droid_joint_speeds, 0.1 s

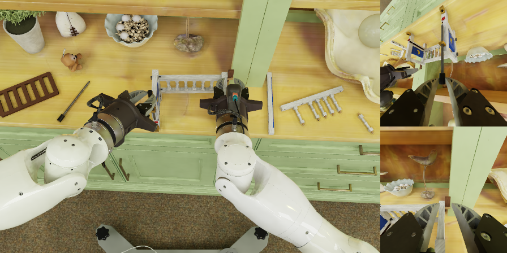R joints -64 -55 43 -112 64 24 -61, 592 -127 170, 94 -3 -34, -3 -100 -1, 23. L joints 14 -24 -2 -125 86 -21 -31, 522 73 221, 74 -45 -50, 52 86 -1, 12. Camera 85 -26 1048, 40 0 -92, 0 -100 0

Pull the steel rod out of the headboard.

[0.00, 0.00, 0.00, 0.00, 0.00, 0.00, 0.00, 0.69, -0.24, 0.02, -0.20, -0.05, -0.35, -0.27, -0.08, 1.00]
